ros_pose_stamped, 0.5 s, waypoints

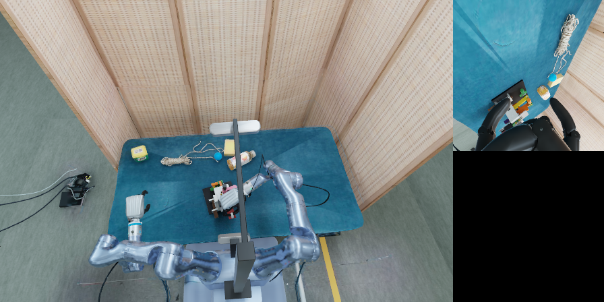R 253 -2 139, -74 -17 -65, -24 97 2, 9, tips -27 101 104, -49 109 129, -52 87 95, -55 85 65, -70 83 53. L 332 409 206, 53 -50 -69, 82 7 57, 51, tips 25 94 124, 45 132 141, 38 76 82, 48 74 63, 62 70 51. Camera -181 36 1406, 54 -2 -84, -6 -100 -1
right_pose: {position: {x: 0.2527, y: -0.0022, z: 0.1387}, orientation: {x: 0.114, y: -0.902, z: 0.039, w: 0.414}}
right_gripper: {position: 0.0087}
right_thumb: {thumb_x: -0.0268, thumb_y: 0.1010, thumb_z: 0.1035}
right_index: {index_x: -0.0491, index_y: 0.1091, index_z: 0.1291}
right_middle: {middle_x: -0.0524, middle_y: 0.0868, middle_z: 0.0949}
right_ring: {ring_x: -0.0551, ring_y: 0.0846, ring_z: 0.0648}
right_little: {little_x: -0.0704, little_y: 0.0827, little_z: 0.0531}
left_pose: {position: {x: 0.3323, y: 0.4088, z: 0.2061}, orientation: {x: 0.680, y: 0.618, z: 0.032, w: 0.393}}
left_gripper: {position: 0.0512}
left_thumb: {thumb_x: 0.0246, thumb_y: 0.0943, thumb_z: 0.1242}
left_index: {index_x: 0.0449, index_y: 0.1321, index_z: 0.1405}
left_middle: {middle_x: 0.0382, middle_y: 0.0758, middle_z: 0.0824}
left_ring: {ring_x: 0.0483, ring_y: 0.0745, ring_z: 0.0632}
left_little: {little_x: 0.0624, little_y: 0.0703, little_z: 0.0512}

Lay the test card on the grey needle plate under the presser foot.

right_pose: {position: {x: 0.2593, y: -0.0005, z: 0.1386}, orientation: {x: 0.113, y: -0.902, z: 0.039, w: 0.414}}
right_gripper: {position: 0.0000}
right_thumb: {thumb_x: -0.0272, thumb_y: 0.1008, thumb_z: 0.1043}
right_index: {index_x: -0.0492, index_y: 0.1091, index_z: 0.1292}
left_pose: {position: {x: 0.3324, y: 0.4088, z: 0.2062}, orientation: {x: 0.680, y: 0.618, z: 0.032, w: 0.393}}
left_gripper: {position: 0.0526}
left_thumb: {thumb_x: 0.0245, thumb_y: 0.0945, thumb_z: 0.1238}
left_index: {index_x: 0.0449, index_y: 0.1315, index_z: 0.1405}
left_little: {little_x: 0.0623, little_y: 0.0703, little_z: 0.0511}
